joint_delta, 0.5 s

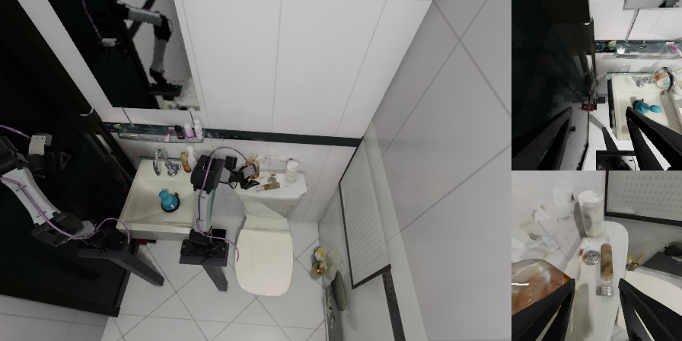R joints -12 123 53 19 46 43, 394 -433 129, 29 -79 -54, -95 -32 -3, 57. L joints 46 63 91 -80 32 34, 217 324 494, 74 0 -67, 0 -100 0, 72. Camera -338 -482 1302, 56 4 -83, 7 -100 0

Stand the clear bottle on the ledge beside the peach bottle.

R513552484507530549501 L500500500500500500499
